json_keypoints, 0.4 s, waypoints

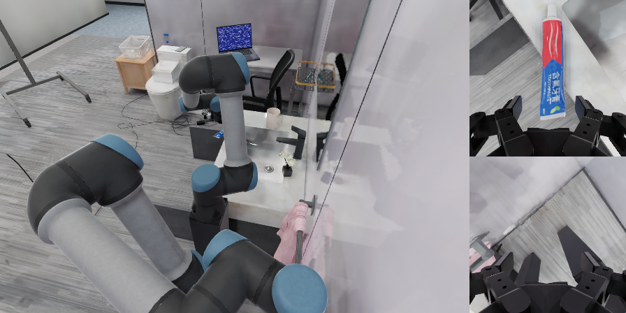R 324 -245 878, -1 0 -100, -64 -77 1, 85. L -107 838 610, 10 15 -98, 81 -58 -1, 68. Camera 269 -397 1557, -16 70 -69, 97 23 0
{"right": {"points": [326.1, -244.9, 998.3, 357.9, -204.9, 877.7, 291.0, -285.7, 878.9]}, "left": {"points": [-119.3, 819.7, 728.4, -71.5, 811.9, 610.2, -143.0, 863.2, 610.6]}}

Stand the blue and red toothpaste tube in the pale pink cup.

{"right": {"points": [326.1, -244.9, 998.2, 357.9, -204.9, 877.6, 290.9, -285.7, 878.8]}, "left": {"points": [-109.0, 821.3, 659.5, -61.5, 813.3, 541.1, -132.6, 864.7, 541.6]}}
